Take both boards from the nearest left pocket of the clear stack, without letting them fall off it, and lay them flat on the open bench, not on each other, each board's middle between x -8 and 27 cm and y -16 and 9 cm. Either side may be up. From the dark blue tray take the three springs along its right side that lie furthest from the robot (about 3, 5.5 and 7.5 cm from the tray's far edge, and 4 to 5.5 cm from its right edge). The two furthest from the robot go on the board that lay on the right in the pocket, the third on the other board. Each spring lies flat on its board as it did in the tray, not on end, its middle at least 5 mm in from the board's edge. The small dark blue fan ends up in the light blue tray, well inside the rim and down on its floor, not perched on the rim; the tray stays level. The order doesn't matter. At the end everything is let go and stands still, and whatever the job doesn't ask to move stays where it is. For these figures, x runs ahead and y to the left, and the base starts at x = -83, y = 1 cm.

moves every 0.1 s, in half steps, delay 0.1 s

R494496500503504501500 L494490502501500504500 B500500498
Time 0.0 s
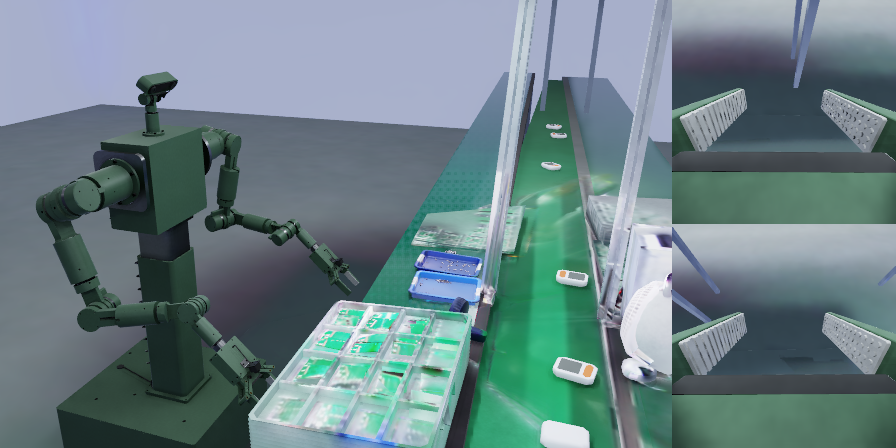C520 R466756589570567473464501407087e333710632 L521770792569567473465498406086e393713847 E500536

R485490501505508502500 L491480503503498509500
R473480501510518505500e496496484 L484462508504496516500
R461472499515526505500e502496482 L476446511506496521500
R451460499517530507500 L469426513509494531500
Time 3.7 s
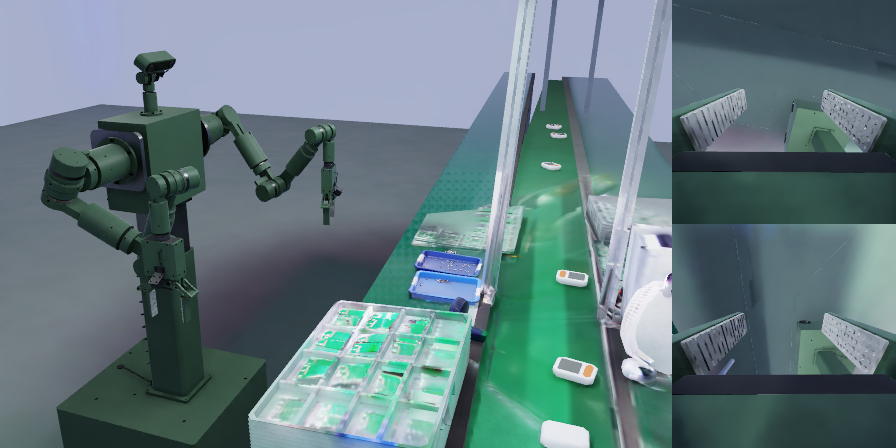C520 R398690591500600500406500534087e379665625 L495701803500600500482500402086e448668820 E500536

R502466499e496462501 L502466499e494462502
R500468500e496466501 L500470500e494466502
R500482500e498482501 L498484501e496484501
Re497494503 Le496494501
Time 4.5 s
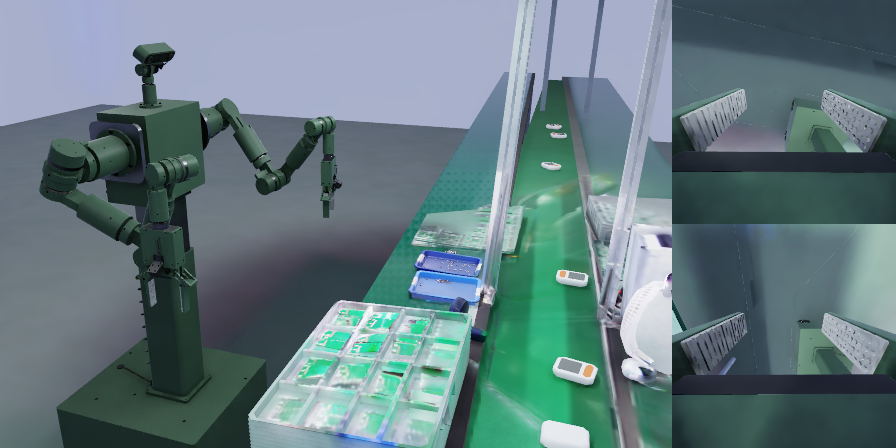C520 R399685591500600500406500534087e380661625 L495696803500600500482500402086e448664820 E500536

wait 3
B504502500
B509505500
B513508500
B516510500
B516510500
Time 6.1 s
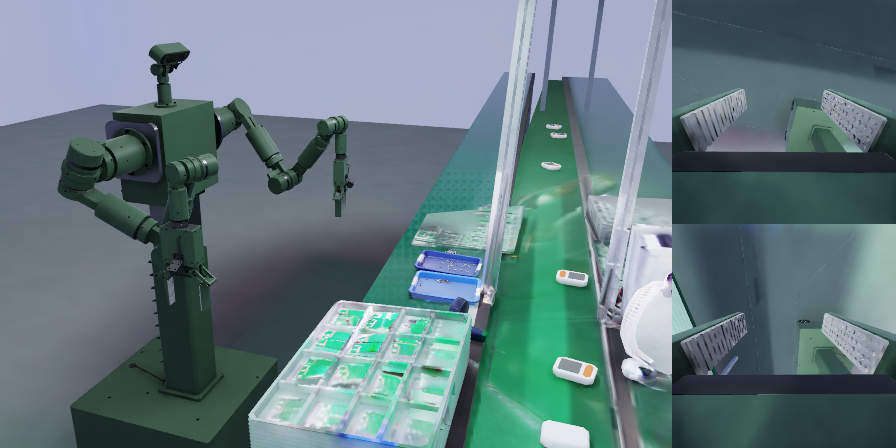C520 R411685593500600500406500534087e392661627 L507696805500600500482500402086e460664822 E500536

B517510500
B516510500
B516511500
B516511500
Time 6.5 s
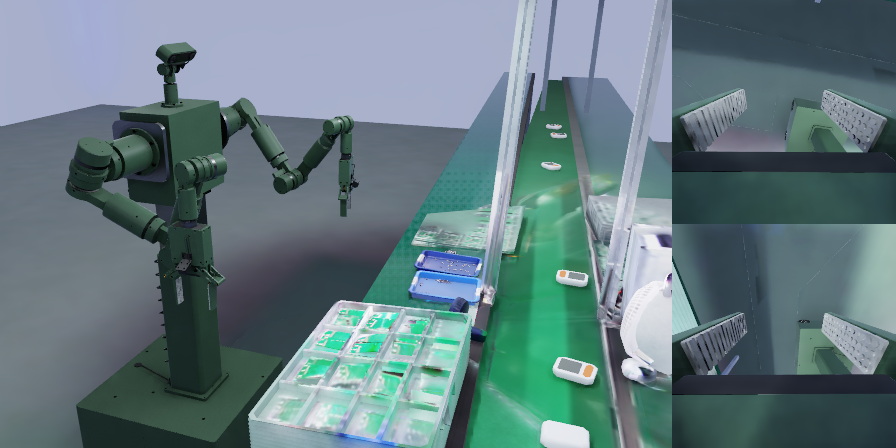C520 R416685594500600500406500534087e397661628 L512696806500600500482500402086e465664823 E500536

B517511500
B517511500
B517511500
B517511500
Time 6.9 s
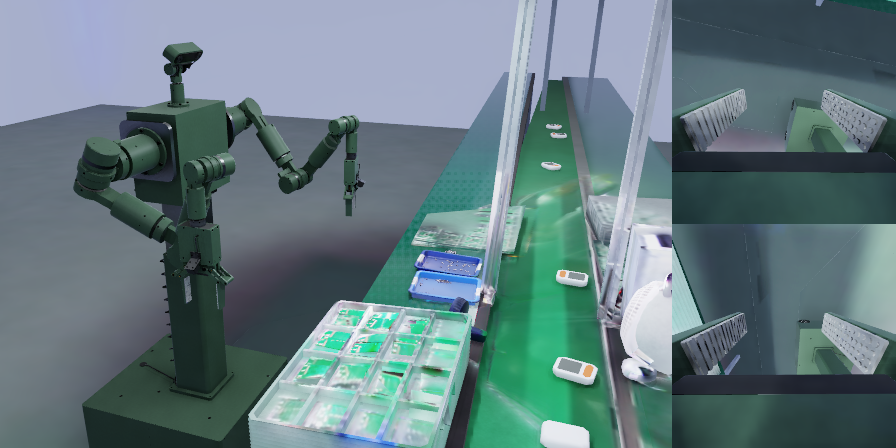C520 R421685595500600500406500534087e402661629 L517696807500600500482500402086e470664824 E500536

B517510500
B517510500
B517510500
B517511500
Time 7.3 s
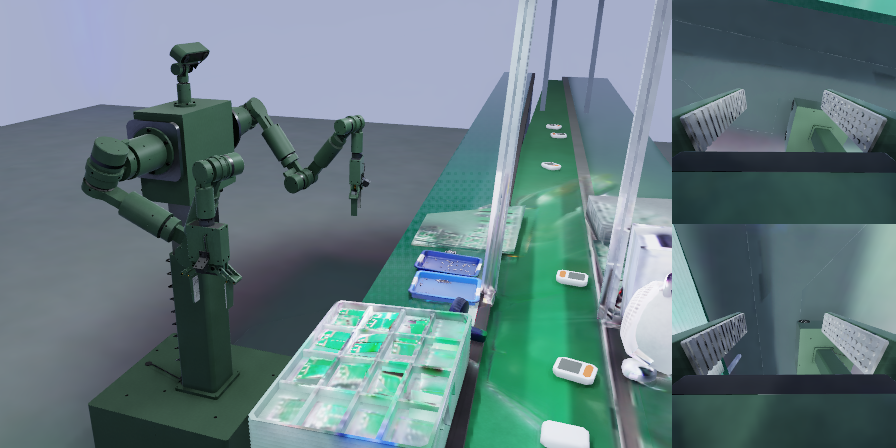C520 R426685596500600500406500534087e407661630 L522696808500600500482500402086e475664825 E500536

B517511500
B516511500
B516511500
B516510500
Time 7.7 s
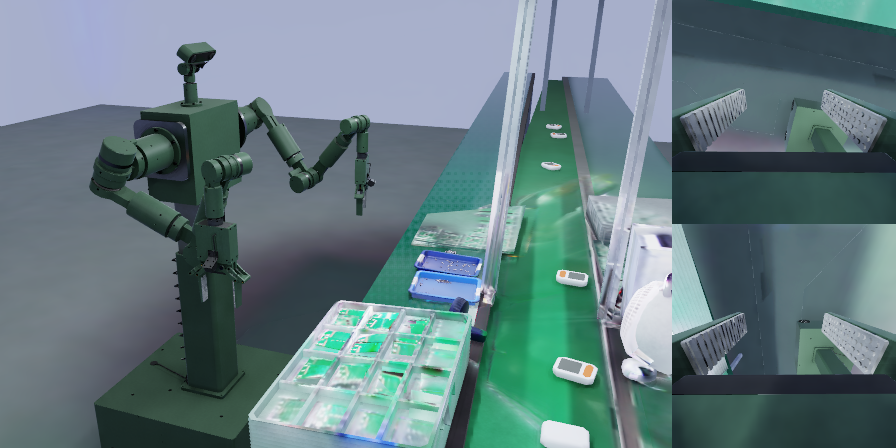C520 R431685598500600500406500534087e412661631 L528696810500600500482500402086e481664826 E500536

B517510500
B517510500
B517511500
B517511500
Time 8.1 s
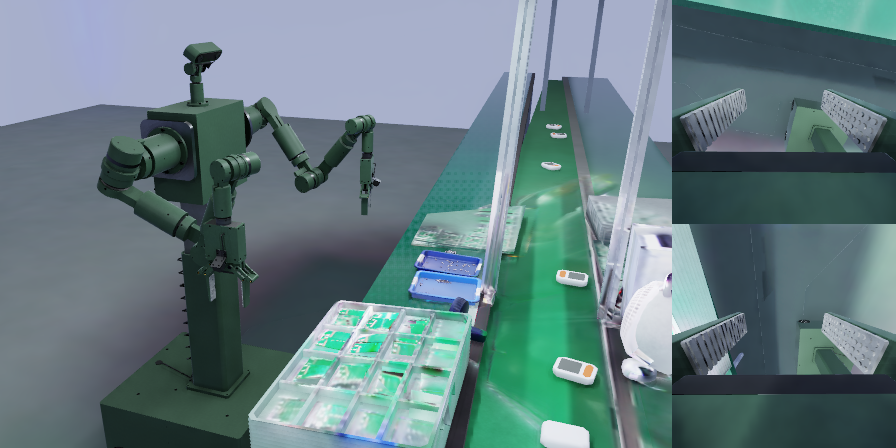C520 R436685598500600500406500534087e417661632 L533696811500600500482500402086e486664827 E500536

B517511500
B517511500
B517510500
B517510500
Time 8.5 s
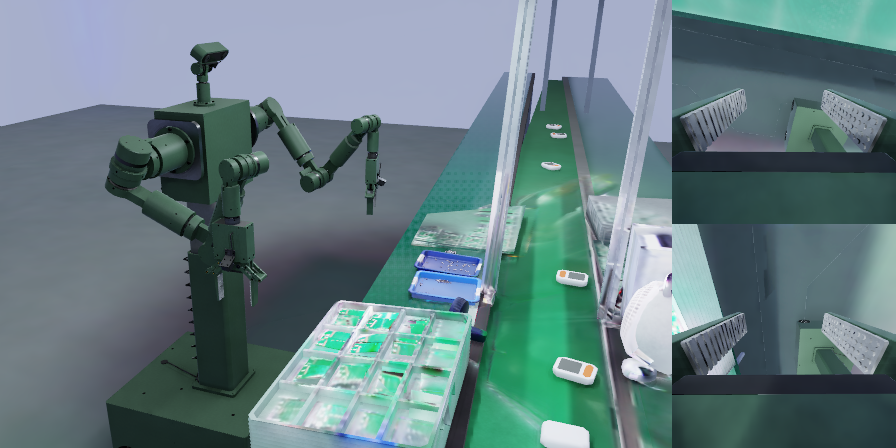C520 R441685599500600500406500534087e422661633 L537696811500600500482500402086e490664828 E500536

B517510500
B516511500
B516511500
B516511500
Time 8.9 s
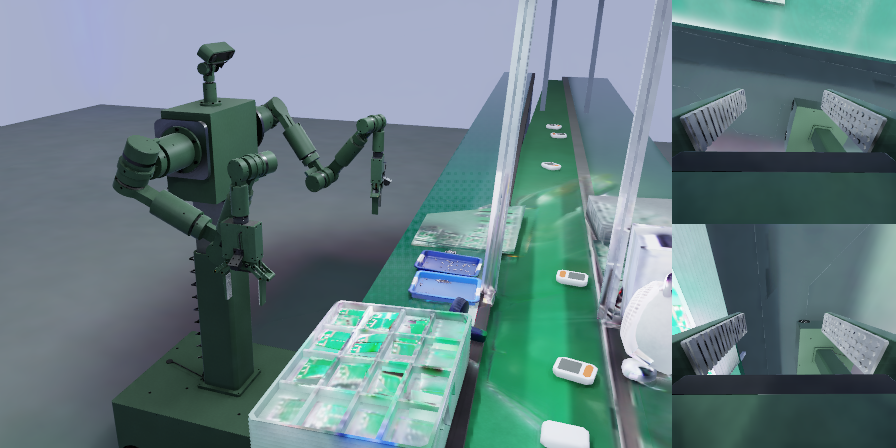C520 R446685601500600500406500534087e427661634 L543696813500600500482500402086e496664829 E500536

B517511500
B517510500
B517510500
B517510500
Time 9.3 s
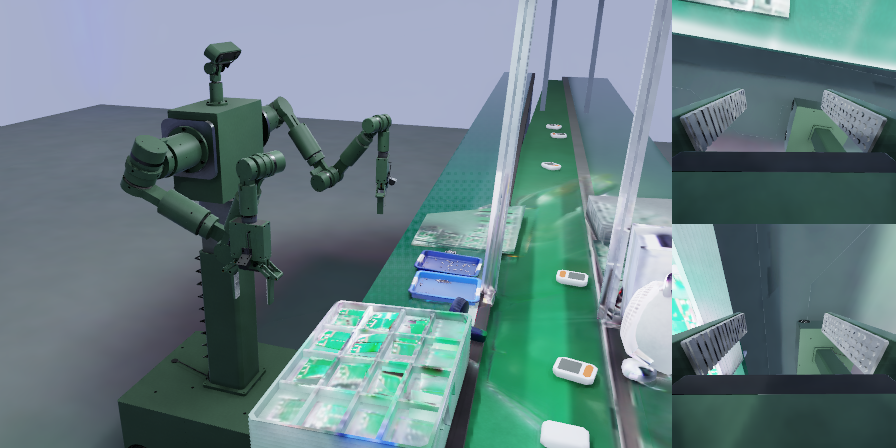C520 R451685601500600500406500534087e431661635 L547696814500600500482500402086e500664830 E500536

B517511500
B517511500
B517511500
B516511500
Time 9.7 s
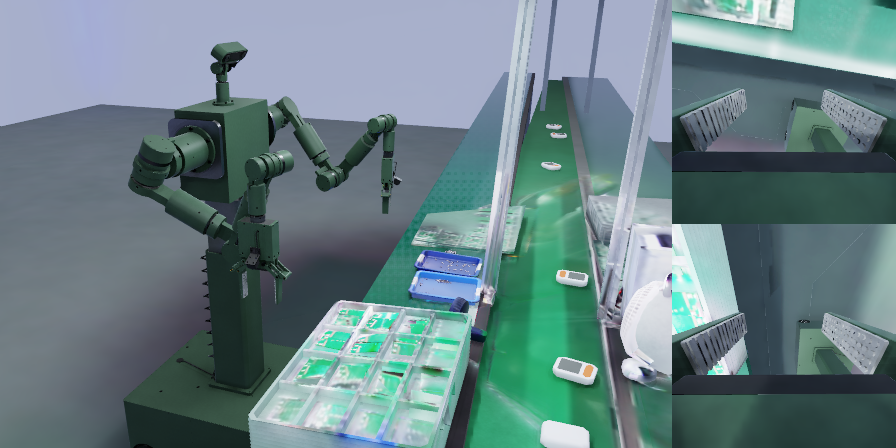C520 R456685602500600500406500534087e436661636 L552696815500600500482500402086e505664831 E500536

B516511500
B516510500
B517510500
B517510500
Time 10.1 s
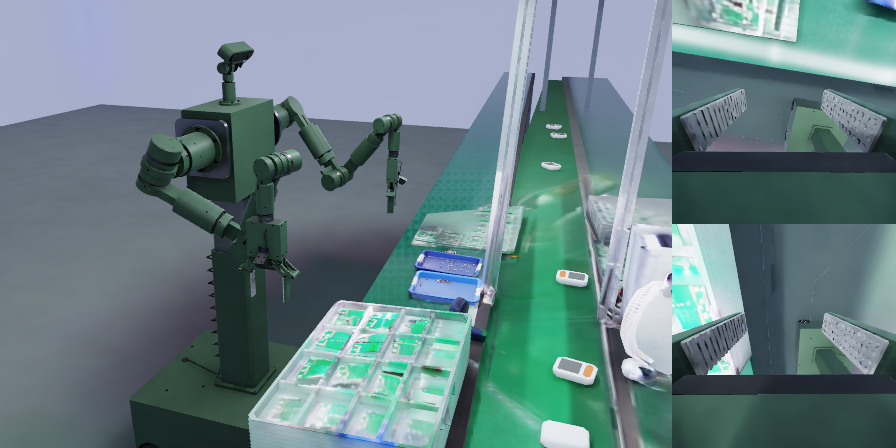C520 R461685604500600500406500534087e442661638 L557696816500600500482500402086e510664833 E500536

B517511500
B517511500
B517511500
B517511500
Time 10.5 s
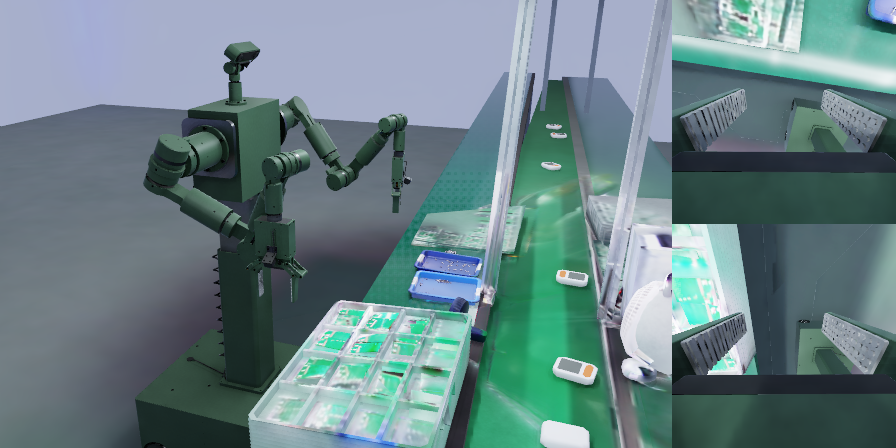C520 R466685605500600500406500534087e447661639 L562696817500600500482500402086e515664834 E500536

B517511501
B516510500
B516510500
B516510500
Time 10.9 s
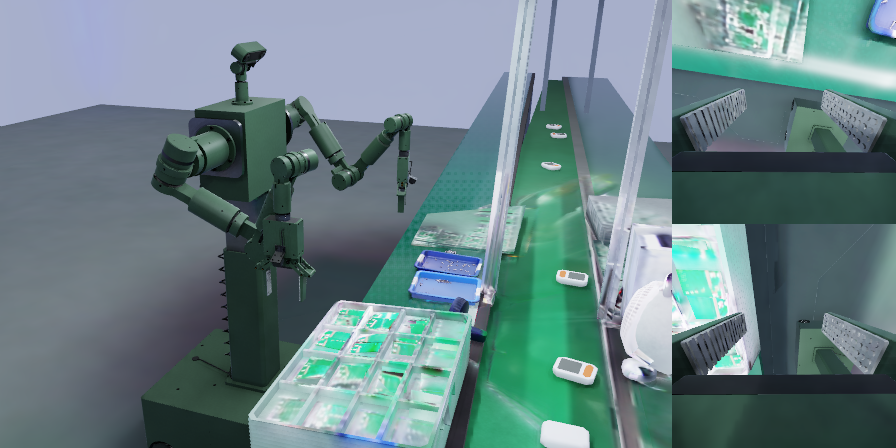C520 R470685606500600500406500534087e451661640 L567696818500600500482500402086e520664835 E500536

B517511500
B517511500
B517511500
B517511500
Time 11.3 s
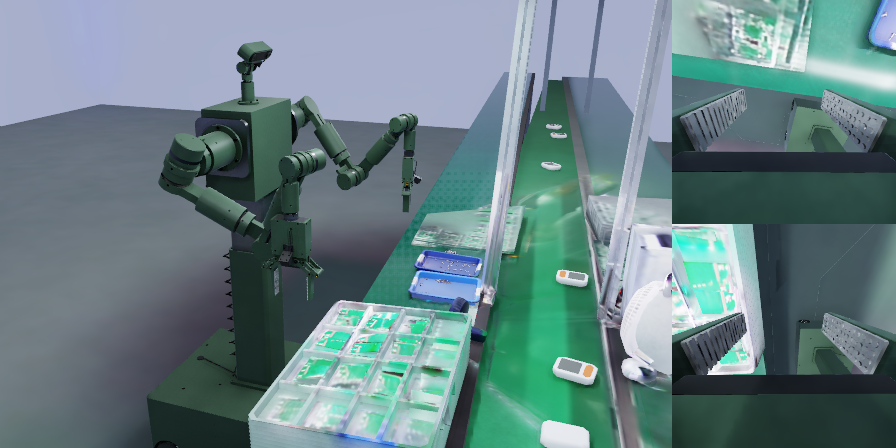C520 R475685607500600500406500534087e456661641 L572696819500600500482500402086e525664836 E500536

B517510500
B517510500
B517510500
B516511500
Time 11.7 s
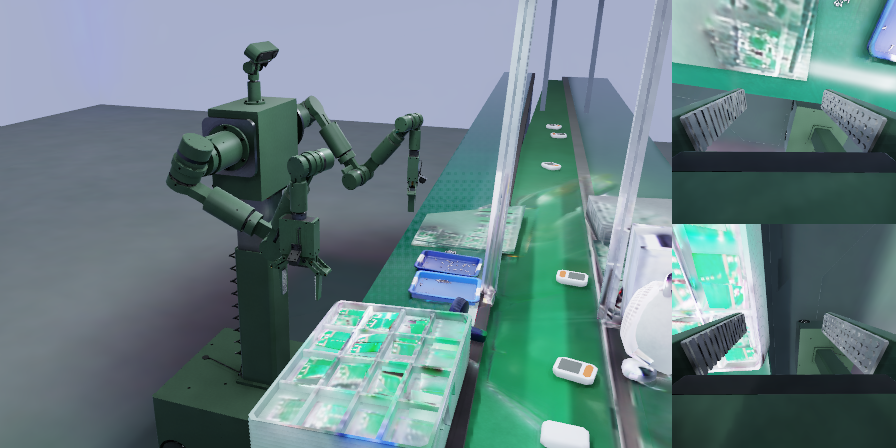C520 R481685608500600500406500534087e462661642 L577696820500600500482500402086e530664837 E500536

B516511500
B516511500
B517511500
B517511500
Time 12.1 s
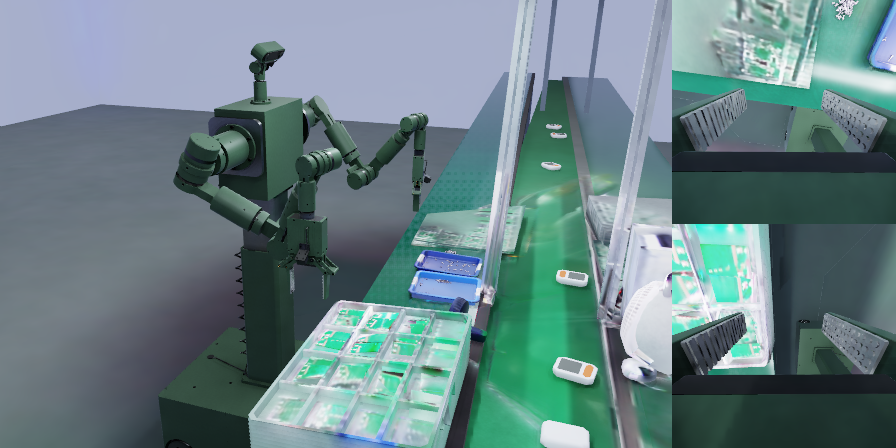C520 R485685609500600500406500534087e466661643 L582696821500600500482500402086e535664838 E500536

B517510500
B517510500
B517510500
B517511500
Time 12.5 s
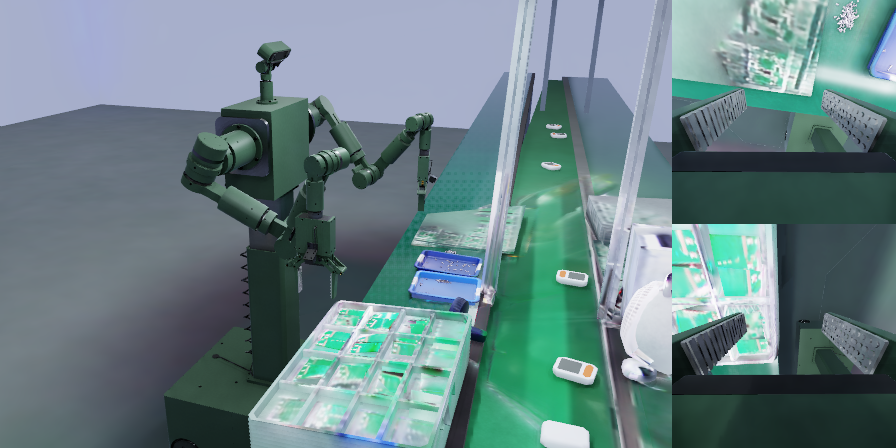C520 R490685610500600500406500534087e471661644 L587696822500600500482500402086e540664839 E500536

B517511500
B517511500
B516511500
B516510500
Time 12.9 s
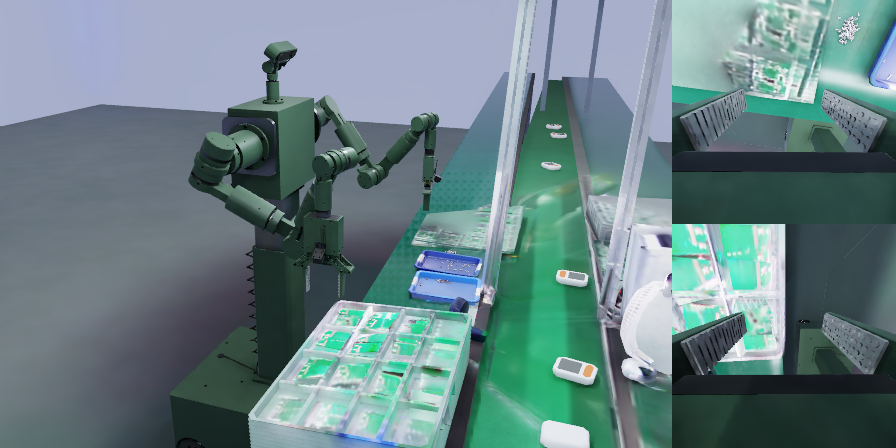C520 R495685611500600500406500534087e476661645 L592696823500600500482500402086e545664840 E500536

B516510500
B517510500
B517511500
B517511500
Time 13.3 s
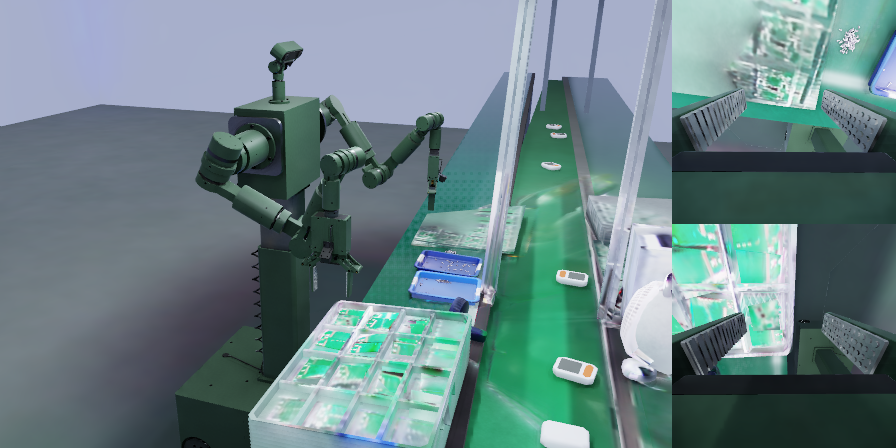C520 R500685612500600500406500534087e481661646 L596696824500600500482500402086e549664841 E500536

B517511500
B517511500
B517510500
B517510500
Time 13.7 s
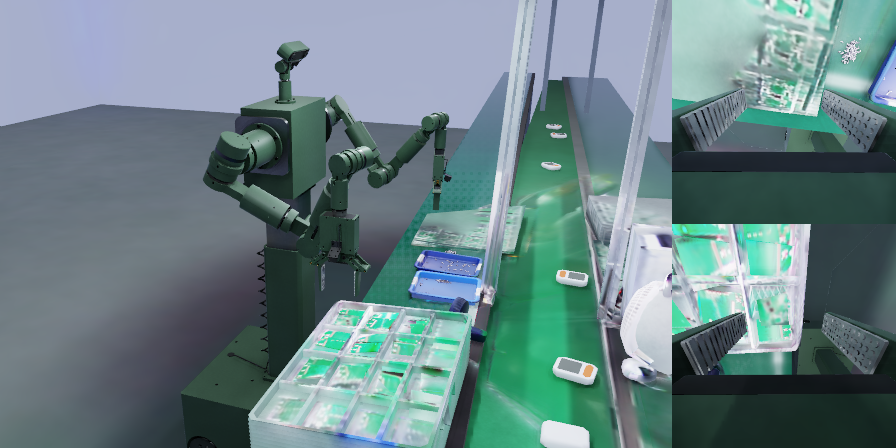C520 R506685613500600500406500534087e487661647 L602696825500600500482500402086e555664842 E500536

B516510500
B516511500
B516511500
B512508500
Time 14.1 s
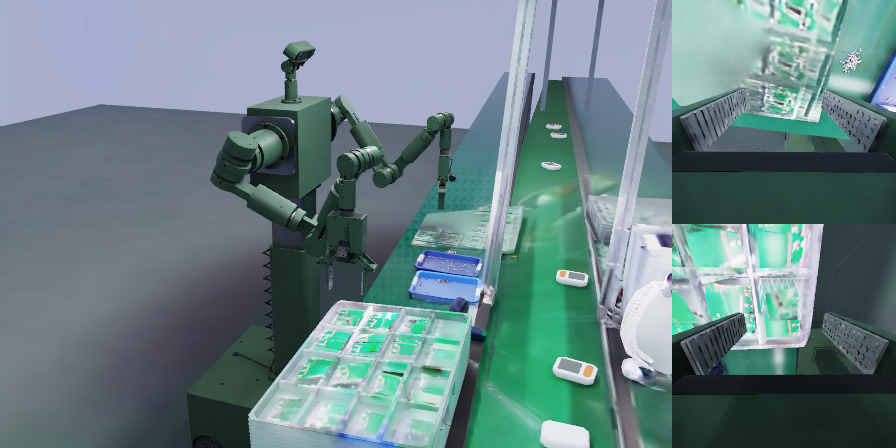C520 R510685614500600500406500534087e490661648 L606696826500600500482500402086e559664843 E500536

B508505500
B505503500
hold
hold
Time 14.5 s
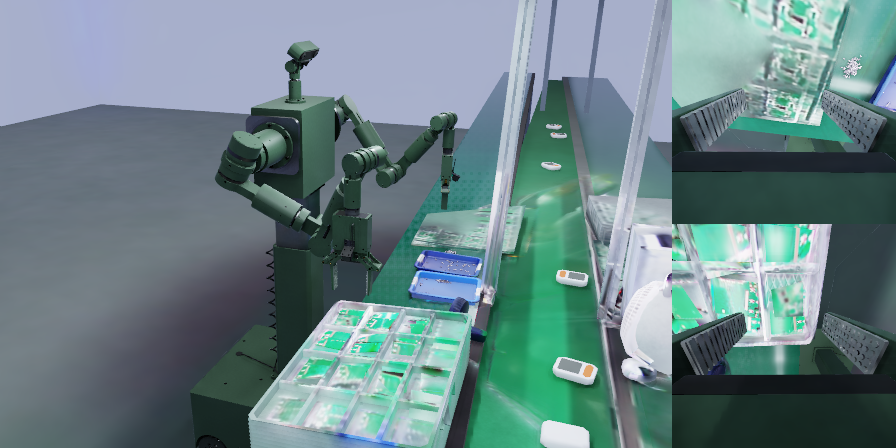C520 R512685614500600500406500534087e492661648 L608696826500600500482500402086e561664843 E500536

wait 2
R497512497500498500493
R493524492500494500493
R487538488500490500484
R483550483500488500490
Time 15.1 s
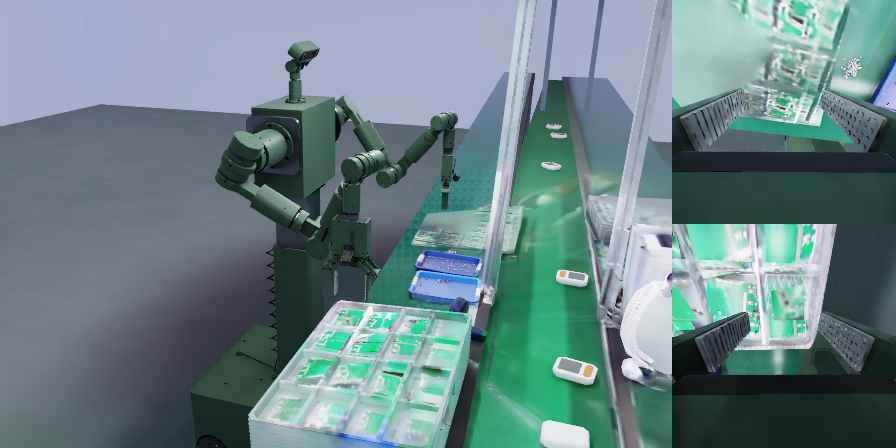C520 R511690613500600500405501530075e490664648 L609696826500600500482500402086e562663843 E500536

R484546487500490500488
R487538488500492500495
R494520494
R497504499
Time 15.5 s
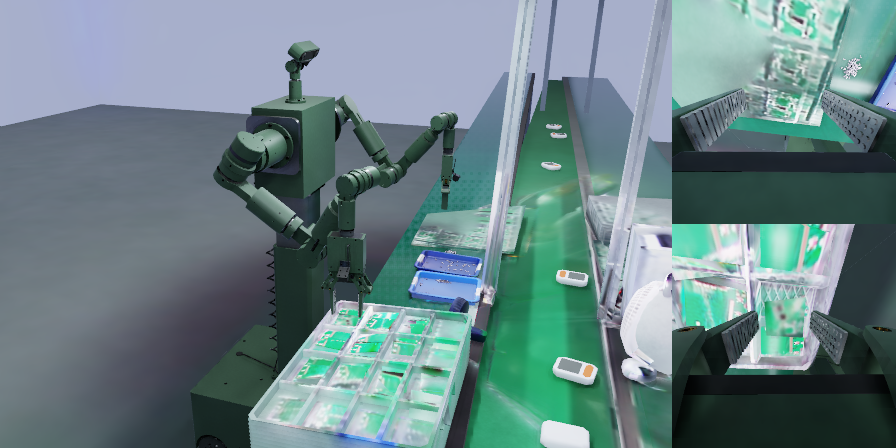C520 R509698610501600500403501524062e484669648 L609696826500600500482500402086e562663843 E500536

hold
hold
R500504500
R500510500
R500514500
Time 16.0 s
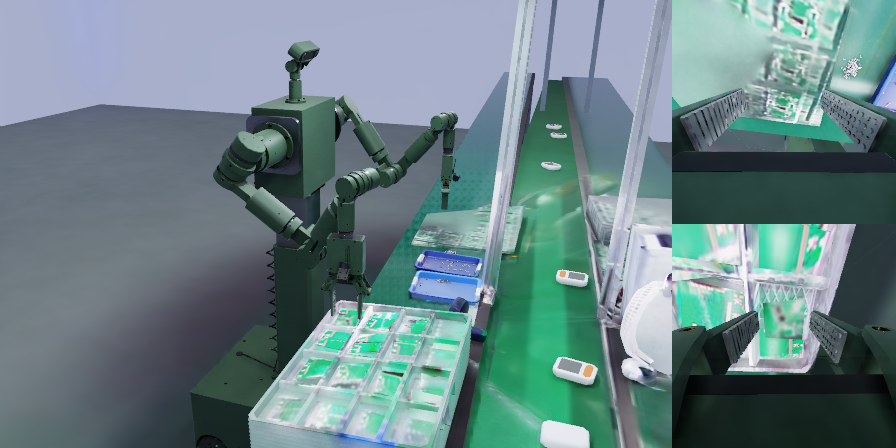C520 R509699610501600500403501524062e483670649 L609696826500600500482500402086e562663843 E500536

R501516502
R499516503
R498514501
R500506500
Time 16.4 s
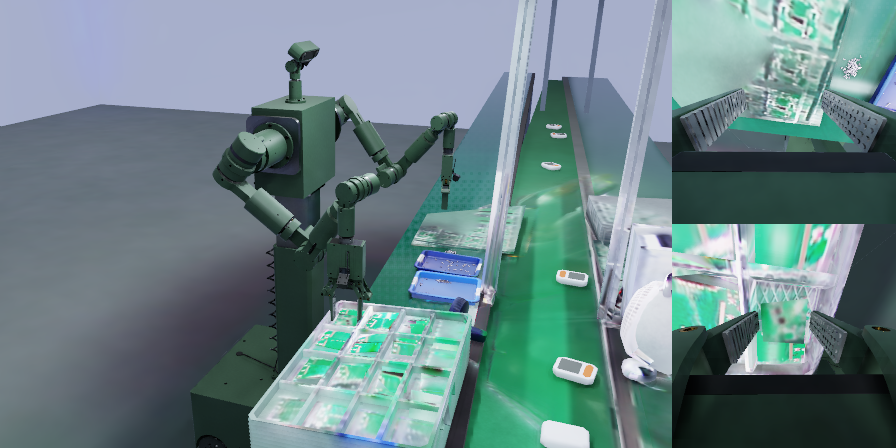C520 R508703610501600500403501524062e482672650 L609696826500600500482500402086e562663843 E500536

hold
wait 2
R500500500500500500490
R500500500500500500490
R500498500500500500493
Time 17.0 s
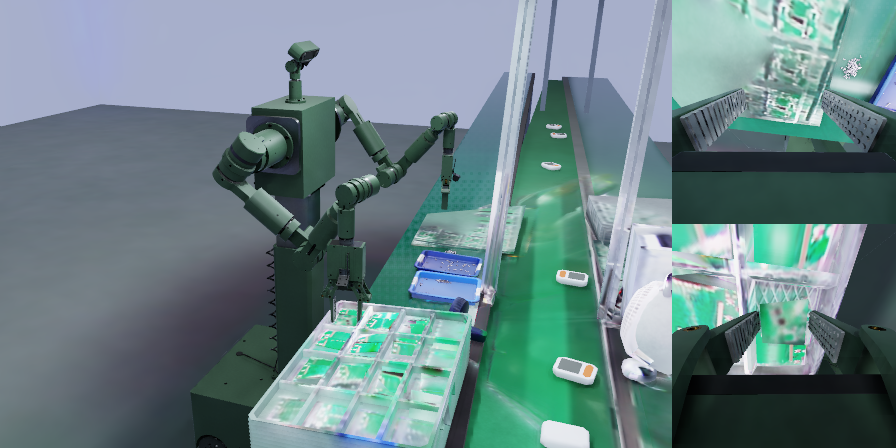C520 R508703610500600500403500524056e482672650 L609696826500600500482500402086e562663843 E500536

R500498500
hold
hold
R502490499
